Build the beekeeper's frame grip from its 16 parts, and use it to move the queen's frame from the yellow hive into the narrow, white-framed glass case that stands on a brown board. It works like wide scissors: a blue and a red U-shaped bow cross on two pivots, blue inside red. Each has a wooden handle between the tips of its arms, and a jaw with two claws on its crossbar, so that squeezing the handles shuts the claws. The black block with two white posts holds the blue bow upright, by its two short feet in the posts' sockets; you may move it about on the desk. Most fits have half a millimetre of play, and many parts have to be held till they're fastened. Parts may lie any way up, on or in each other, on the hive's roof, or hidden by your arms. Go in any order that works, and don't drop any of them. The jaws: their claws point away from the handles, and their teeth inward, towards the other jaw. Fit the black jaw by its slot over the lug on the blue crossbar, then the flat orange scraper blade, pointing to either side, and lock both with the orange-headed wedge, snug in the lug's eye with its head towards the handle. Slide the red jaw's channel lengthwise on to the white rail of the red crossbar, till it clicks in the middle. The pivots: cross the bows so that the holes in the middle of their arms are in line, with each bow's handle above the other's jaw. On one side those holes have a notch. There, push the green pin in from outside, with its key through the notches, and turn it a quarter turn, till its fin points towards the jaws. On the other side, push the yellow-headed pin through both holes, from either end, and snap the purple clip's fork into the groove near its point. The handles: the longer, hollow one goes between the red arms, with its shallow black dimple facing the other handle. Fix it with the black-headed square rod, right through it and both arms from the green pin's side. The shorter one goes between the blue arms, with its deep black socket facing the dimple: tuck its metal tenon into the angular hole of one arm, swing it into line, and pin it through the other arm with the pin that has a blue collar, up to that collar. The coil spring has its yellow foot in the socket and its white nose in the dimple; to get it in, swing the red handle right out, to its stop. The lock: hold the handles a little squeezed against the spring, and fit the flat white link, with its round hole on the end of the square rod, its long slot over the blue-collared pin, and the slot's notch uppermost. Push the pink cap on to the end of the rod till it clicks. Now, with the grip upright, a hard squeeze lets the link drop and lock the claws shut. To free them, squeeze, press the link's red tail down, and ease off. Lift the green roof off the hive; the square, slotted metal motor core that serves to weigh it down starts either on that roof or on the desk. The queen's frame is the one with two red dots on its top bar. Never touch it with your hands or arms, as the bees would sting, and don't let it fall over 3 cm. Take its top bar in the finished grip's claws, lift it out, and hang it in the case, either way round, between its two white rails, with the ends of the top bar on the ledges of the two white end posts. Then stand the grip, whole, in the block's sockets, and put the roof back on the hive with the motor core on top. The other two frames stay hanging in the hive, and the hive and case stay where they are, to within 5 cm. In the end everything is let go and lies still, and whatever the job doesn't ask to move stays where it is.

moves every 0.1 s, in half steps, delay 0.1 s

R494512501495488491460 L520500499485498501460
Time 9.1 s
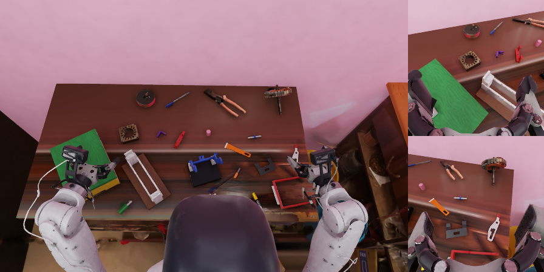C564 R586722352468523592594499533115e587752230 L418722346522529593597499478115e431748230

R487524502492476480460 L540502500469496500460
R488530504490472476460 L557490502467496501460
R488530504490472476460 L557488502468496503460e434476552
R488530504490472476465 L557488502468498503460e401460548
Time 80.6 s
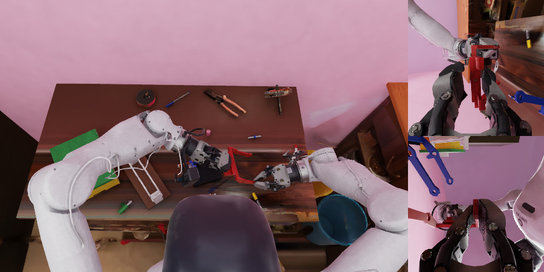C564 R541736321405527485516502401006e616661279 L522707325587533462462592494024e425648291

R496496502508496494495 L449476501
R492494506517492489495 L443472480
R489488510521488489495 L441470465e434482460
R492490506514492493495 L464480478e455494474
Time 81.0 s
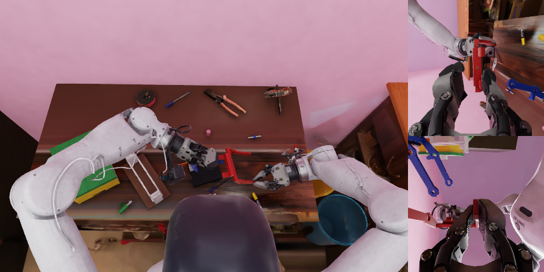C564 R540735321407533483521509403006e615659279 L511702322586534463461592495024e417645286

R491492509514492493495 L467476479
R491492509520490490495 L455474469
R488488511522488486495 L441468465
R490490507514492493495 L464480478
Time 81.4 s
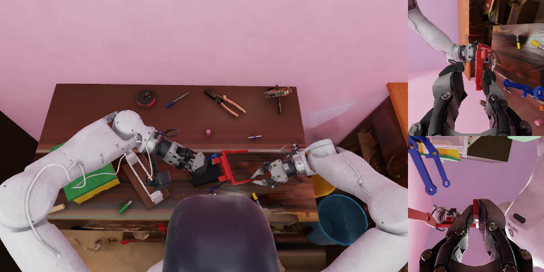C564 R539734323411541482527518406006e613655279 L502697316587533463462592495024e407644279

R490488507516490492495 L464480478495490503507e451500458
R489490510522488486495 L452476468488482504507e434502437
R488486511521490489495 L460474475493484499505
R487486509523488488495 L477494487490480503500
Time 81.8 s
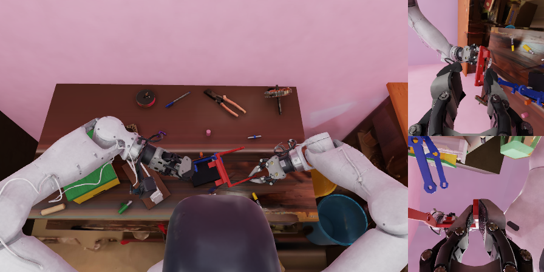C564 R537733325415550482536529411006e610650278 L494693312590533470461591485030e397643268

R486486512529484483495 L485510497483472506500
R481480516534482483495 L475520495480468506500
R481480516534482483495 L467530492480468506500
R482482514531482482495 L461538491479468504500
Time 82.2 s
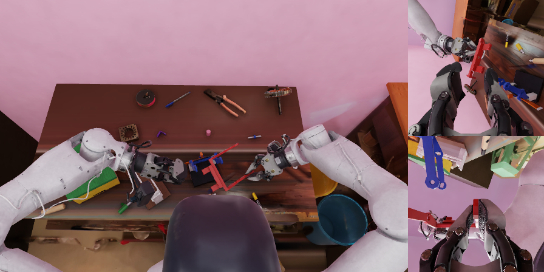C564 R535731327425564485550541424006e607644276 L489698311593534486463586464030e389646258

R482480514533482481495 L459540490479468504500e449544441
R483480515534482483495 L455542492479466504500e448554434
R481480516534482483495e491476487 L455542492479466504500
R481482516531482482495e491478487 L454544490480468506500
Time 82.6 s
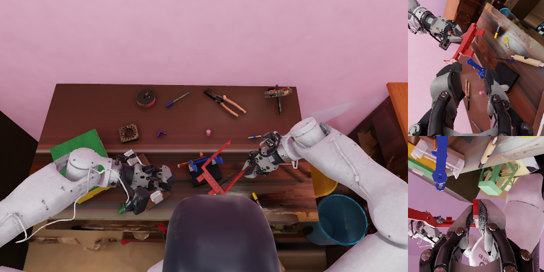C564 R532728331435576492565549441006e604638274 L479708310593538503471577444030e380657245

R480480515532482484495 L454544490480468506500
R483480515534482483495 L457542491481468503500
R482480514533482481495 L457540491481468503500
R482480514531482482495 L460538491483468502500e499692411
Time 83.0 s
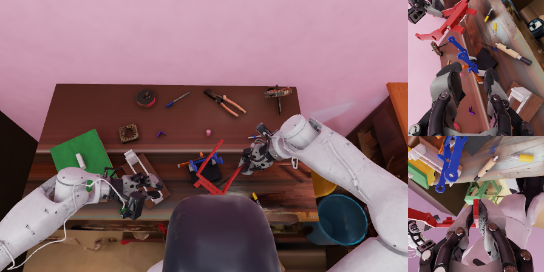C564 R530725334444583501575551458006e601634271 L470718308588545516479567429030e375674232

R480480515532482484495 L464530496486466498500
R483480515534484483495 L455542492481466503500
R482480514533482481495 L454544490479466504500e515528434
R482480514531482482495e488484486 L454546490480468506500e510498441
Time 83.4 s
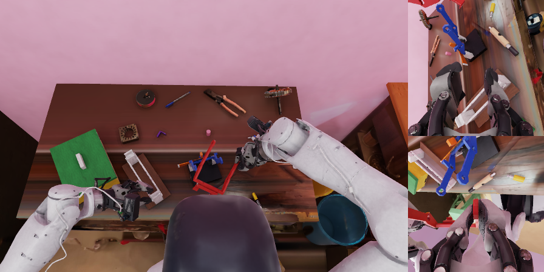C564 R527722337454588514585548479006e597629268 L462725308582548531497558418030e377697217

R481480516531482482495e489486488 L452552486479468506500
R480480515532482484495 L452550486478468505500
R480480515534482483495 L455548487480468506500e508476455
R481482512534482483495 L453548488480468506500e503460462
